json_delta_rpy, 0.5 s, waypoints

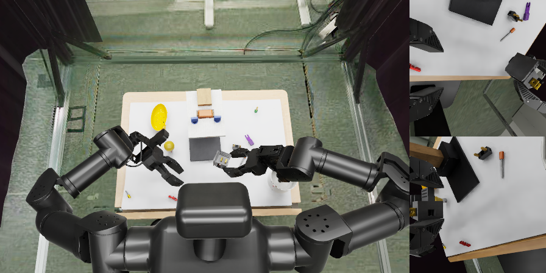R 305 -92 178, 20 62 -76, -89 43 12, 59. L 264 98 119, -40 -67 -63, -82 -5 57, 65. Camera 3 16 1334, 34 -1 -94, -2 -100 1

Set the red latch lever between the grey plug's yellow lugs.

{"right": {"position": {"x": 0.0, "y": 0.2, "z": -0.2}, "rotation": {"roll": -0.1, "pitch": 0.0, "yaw": -0.1}, "grip": 0.42}, "left": {"position": {"x": -31.7, "y": 43.9, "z": -26.5}, "rotation": {"roll": 16.3, "pitch": -21.2, "yaw": -25.1}, "grip": 0.61}}
